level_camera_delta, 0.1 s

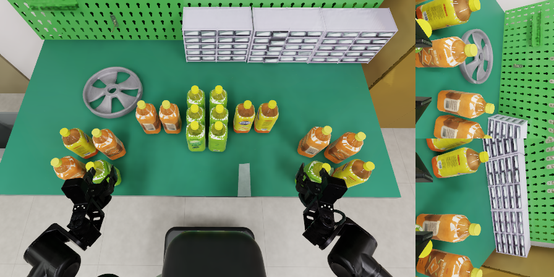R 346 774 208, 24 40 88, 96 1 -27, 61. L -362 776 208, -10 41 91, 99 -1 12, 61. Camera 1034, -1 92 38, 100 1 0

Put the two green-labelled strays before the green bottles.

R527510482497501499501 L470506485498499501501
